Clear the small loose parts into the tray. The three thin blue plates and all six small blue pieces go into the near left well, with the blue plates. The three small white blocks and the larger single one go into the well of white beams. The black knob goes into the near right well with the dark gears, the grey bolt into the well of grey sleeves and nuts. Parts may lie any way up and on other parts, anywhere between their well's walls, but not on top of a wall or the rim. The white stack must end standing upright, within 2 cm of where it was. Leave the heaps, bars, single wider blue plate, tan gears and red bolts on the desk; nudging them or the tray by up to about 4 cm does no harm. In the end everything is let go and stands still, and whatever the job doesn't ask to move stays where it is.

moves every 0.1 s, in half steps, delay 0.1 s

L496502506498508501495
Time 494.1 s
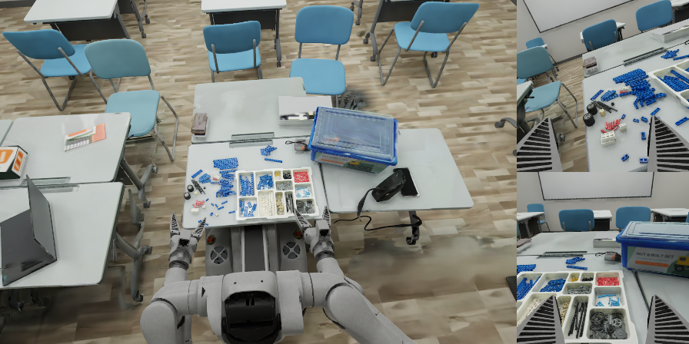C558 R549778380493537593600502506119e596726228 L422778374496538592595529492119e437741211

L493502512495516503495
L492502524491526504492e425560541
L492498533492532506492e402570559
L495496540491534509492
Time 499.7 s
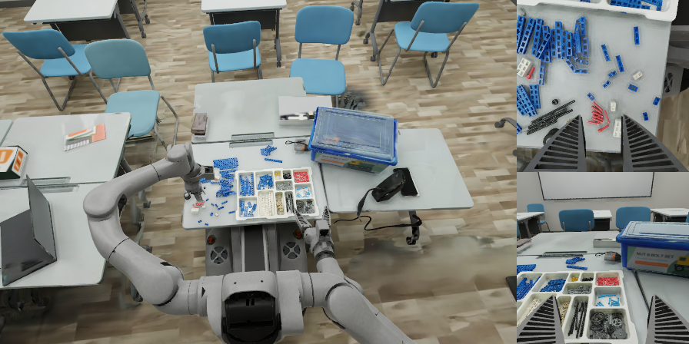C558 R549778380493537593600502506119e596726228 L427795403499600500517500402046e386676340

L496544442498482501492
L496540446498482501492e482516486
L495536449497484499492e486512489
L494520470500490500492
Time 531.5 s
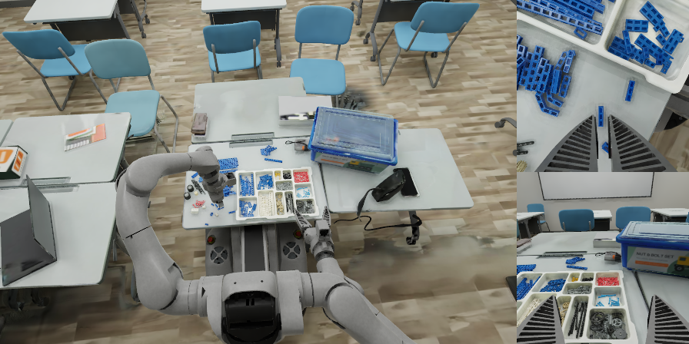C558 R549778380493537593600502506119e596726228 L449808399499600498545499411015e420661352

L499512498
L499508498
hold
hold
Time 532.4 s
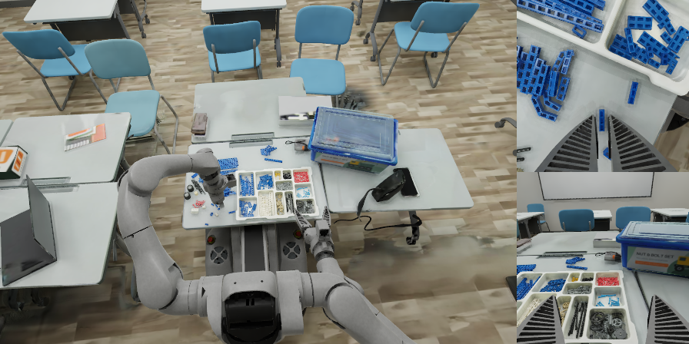C558 R549778380493537593600502506119e596726228 L449811399499600499544499410015e421663353

L502516499
L502512499
L500508500
L500506500
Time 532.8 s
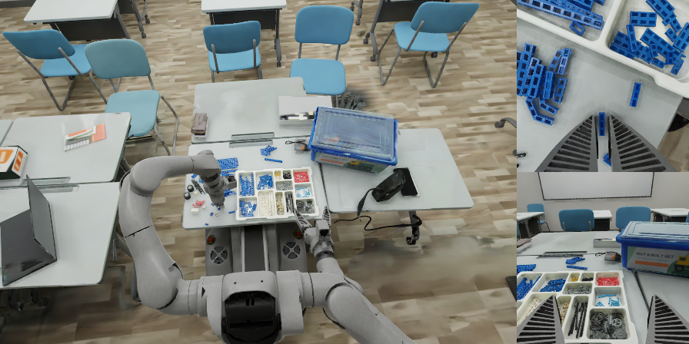C558 R549778380493537593600502506119e596726228 L449814399499600499544499410015e421665354

L500504500
L500504500
L500502500500500500495
L500500500500500500495
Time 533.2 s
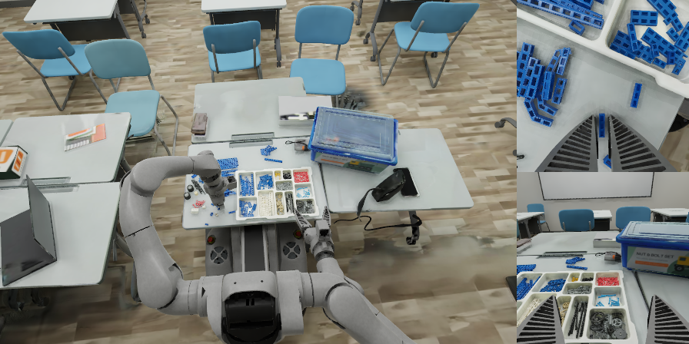C558 R549778380493537593600502506119e596726228 L449815399499600499544499410014e421666354

L499500498499500498495
L499500498499500498495
L501500497500500500495
L501500497500500500495
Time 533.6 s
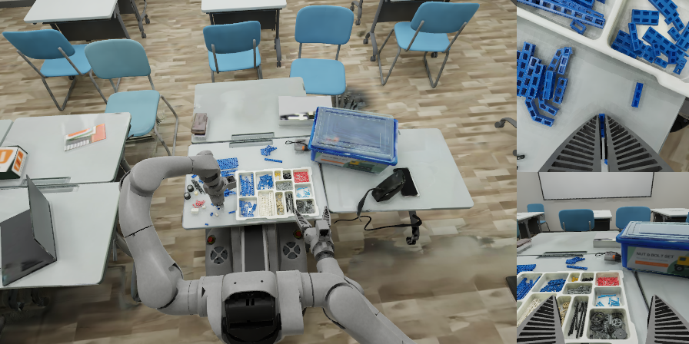C558 R549778380493537593600502506119e596726228 L449815399500600499544499410005e421666354

L501500497500500500495
hold
L501492497500500500509
L501482497
L507464496
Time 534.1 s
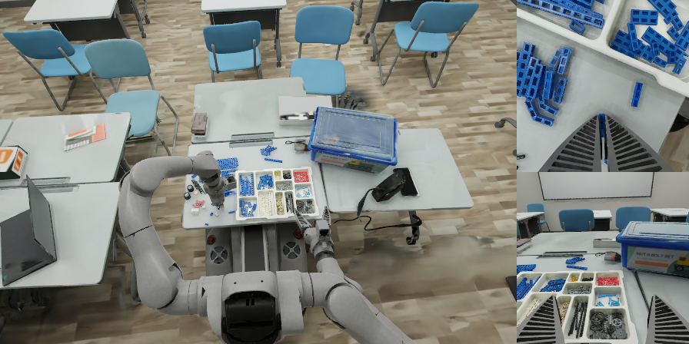C558 R549778380493537593600502506119e596726228 L449815399499600499544500410005e421665354

L513450496497502499500
L540456491497504499500
L559470493501506502500
L555482489
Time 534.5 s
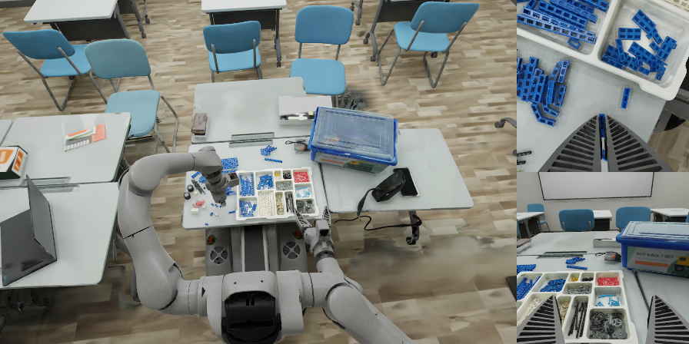C558 R549778380493537593600502506119e596726228 L454807398500600498542499409005e423661352

L556492488500504500500
L565496488
L568500484498504501500
L565502483498506501500
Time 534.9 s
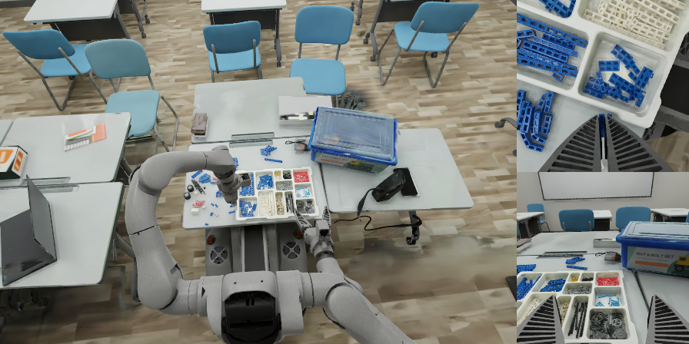C558 R549778380493537593600502506119e596726228 L466805397500600499540499408005e430661353

L561502483e533514508
L552502483498504501500e528514506
L533502486
L527506487
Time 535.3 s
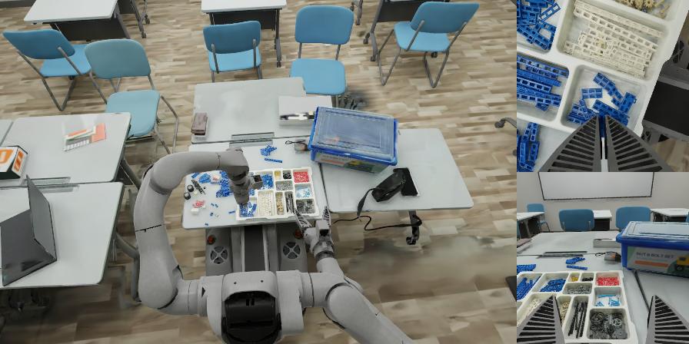C558 R549778380493537593600502506119e596726228 L478806395500600499536500407005e437663354

L524510490
L522512489498502501500
L518510491
L515506490
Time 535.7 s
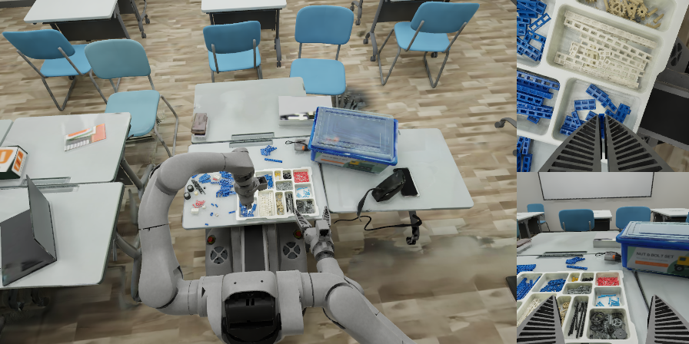C558 R549778380493537593600502506119e596726228 L482807394499600499535500406005e440664354

L512504492
L507506492
L504508494
L504510494
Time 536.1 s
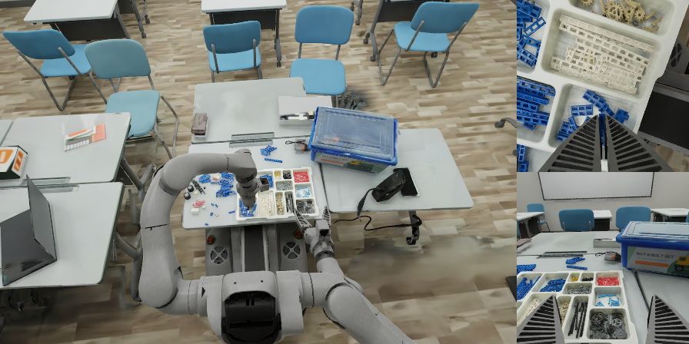C558 R549778380493537593600502506119e596726228 L483809394499600499535500406005e442666355

L504510494
L504508494
L502504495
L503502496
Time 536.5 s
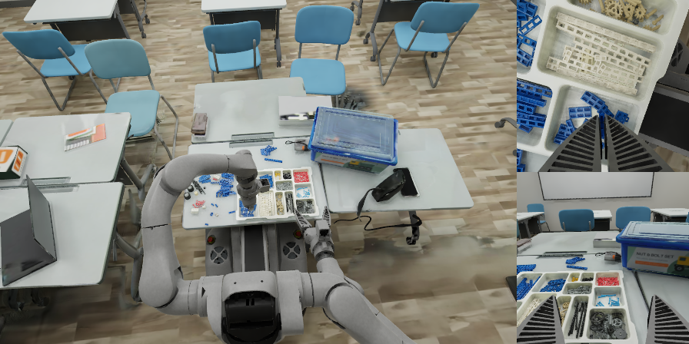C558 R549778380493537593600502506119e596726228 L484810394499600499535500406005e442667355

L503500496
L502500495
L502500495
L502500495
L502500495
L502500495
L502500495
L502500495
hold
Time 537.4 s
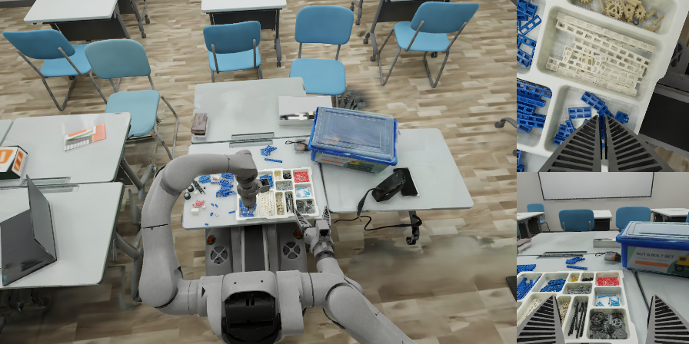C558 R549778380493537593600502506119e596726228 L484810393499600499535499406005e442667355

hold
hold
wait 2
L500500500499502498514
L500500500499502498511
